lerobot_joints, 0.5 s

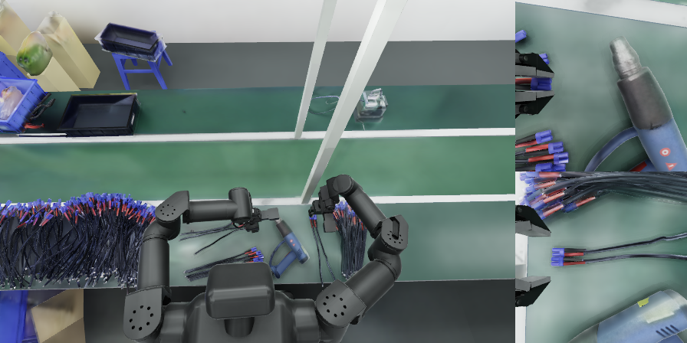R joints -70 -56 81 -75 48 -67 49, 420 -340 103, 0 0 -100, -2 100 0, 50. L joints -80 12 -103 -91 71 65 -4, 374 -44 72, 2 -17 -99, -99 -10 0, 16. Camera 29 -38 1274, 47 -2 -88, -3 -100 1
{"right_j1.pos": -69.6, "right_j2.pos": -55.7, "right_j3.pos": 80.8, "right_j4.pos": -74.5, "right_j5.pos": 47.7, "right_j6.pos": -66.9, "right_j7.pos": 49.5, "right_grip.pos": 47, "left_j1.pos": -80.3, "left_j2.pos": 12.3, "left_j3.pos": -103.1, "left_j4.pos": -90.9, "left_j5.pos": 70.8, "left_j6.pos": 65.4, "left_j7.pos": -4.2, "left_grip.pos": 15}

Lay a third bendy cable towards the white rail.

{"right_j1.pos": -69.6, "right_j2.pos": -55.7, "right_j3.pos": 80.8, "right_j4.pos": -74.5, "right_j5.pos": 47.7, "right_j6.pos": -66.9, "right_j7.pos": 49.5, "right_grip.pos": 48, "left_j1.pos": -77.8, "left_j2.pos": 10.1, "left_j3.pos": -105.7, "left_j4.pos": -85.2, "left_j5.pos": 66.1, "left_j6.pos": 61.0, "left_j7.pos": -7.6, "left_grip.pos": 1}
